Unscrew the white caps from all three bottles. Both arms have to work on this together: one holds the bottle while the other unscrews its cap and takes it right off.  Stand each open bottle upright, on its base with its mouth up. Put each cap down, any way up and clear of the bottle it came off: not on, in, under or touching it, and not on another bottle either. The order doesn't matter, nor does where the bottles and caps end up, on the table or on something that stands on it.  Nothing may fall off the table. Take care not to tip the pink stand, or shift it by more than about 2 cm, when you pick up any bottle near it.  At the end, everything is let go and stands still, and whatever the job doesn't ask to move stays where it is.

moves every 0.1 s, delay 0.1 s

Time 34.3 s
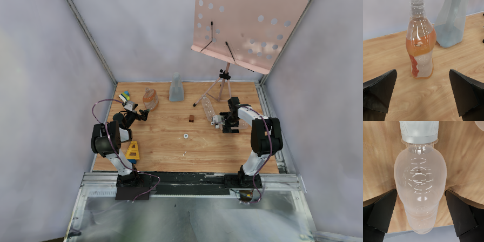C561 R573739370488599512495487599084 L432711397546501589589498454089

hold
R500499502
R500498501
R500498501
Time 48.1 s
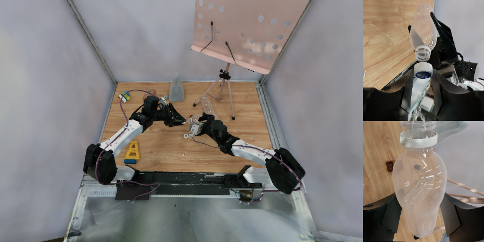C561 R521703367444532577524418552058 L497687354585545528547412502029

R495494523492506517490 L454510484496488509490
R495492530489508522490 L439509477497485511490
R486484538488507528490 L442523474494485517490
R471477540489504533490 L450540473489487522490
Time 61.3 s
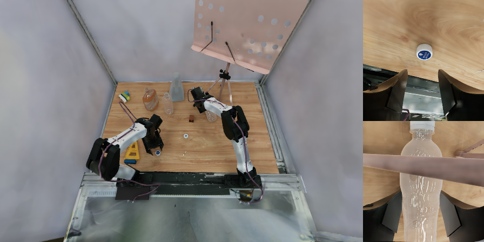C561 R541736407528576558585452521058 L454730328499600499591501541050

R504470471
R502464472 L500499500501502499500
R502460471 L500498501501503499500
R504467460498492504490 L500490508508514497500
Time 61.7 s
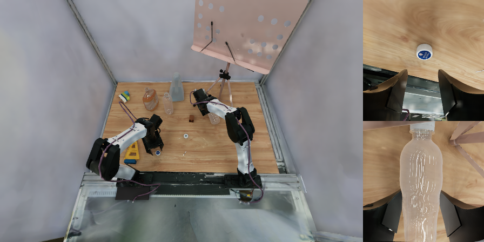C561 R545730400529577557585452522058 L454730328499600499591501541050

R506476448494486505490 L499481515514525495500
R500490448493475508490 L498471522521534495507
R489496459495468512490 L498464527527539495507
R472491481503463515490 L500464528529541497507
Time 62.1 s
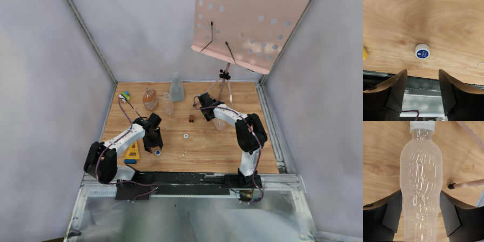C561 R548727384519581555582456537058 L455724332506599512598492517057

R461484497510461517490 L500466529529541499500
R452469512518461518490 L504467531530541500505
R447456519524461519490 L508466533531541500500
R443448522528461519490 L512464533532541500506
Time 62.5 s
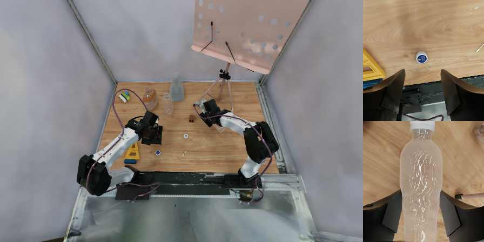C561 R541725382490578562571462559058 L455716338517594531597490479062

R441444521530460518490 L515461533533541500500
R440449514530459517490 L518458532534541501505
R440454508530457516490 L519456531535541501500
R442460500530456515490 L521453529536541501500
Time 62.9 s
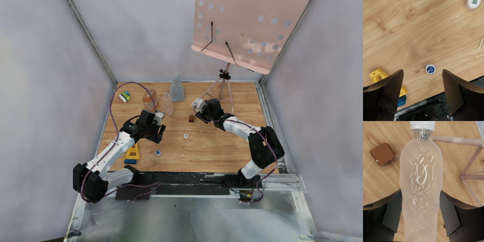C561 R528716387459559570555454570058 L457708345530584546583501444067

R443462496530456515490 L522451528537541501500
R445461493531457515490 L524449525538540501500
R446460491531458515490 L527447523538540501500
R447462486531458514490 L529444519539539501500
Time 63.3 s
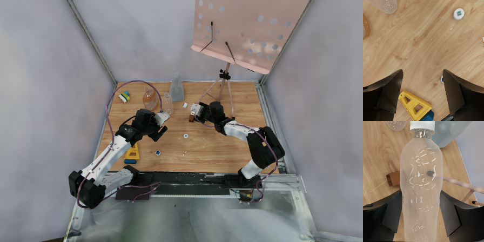C561 R515710386431537562534442574058 L462698351546570554558522421067

R450463481531459514490 L531442517540539502500
R457461474531461513490 L530447514537534501500
R464459469532463512490 L529451512533530500500
R475464471526471509490 L527465512525521499500
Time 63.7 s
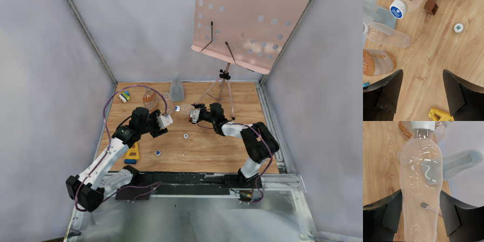C561 R504704383411517543518427566058 L468688354561557554531546417067

R483471475521478507490 L526475513518514498500
R490481481513485504490 L521482511513509497500
R494489485508489503490 L514486510509506497500
R496495489504492501490 L508485508508503496500
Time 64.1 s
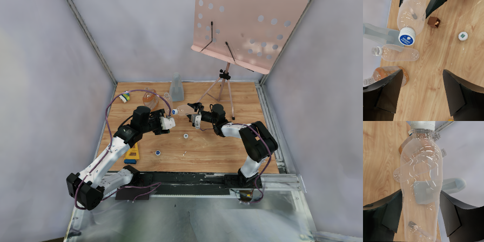C561 R500698379406506532514418556058 L473685356566553553521554419067

R497497490502493501490 L507485505507503496500
R497499491501494501490 L507486504506503496500
R497499491501495501490 L506487504506503496500
R498500493501496501490 L505489503505502497500
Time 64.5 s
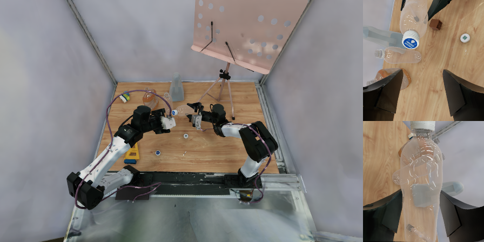C561 R500697378405505529513417555058 L474684357568550553521556420067

R499500495500497500490 L504491502504502498500
R499500497 L502495500
L500497500
hold
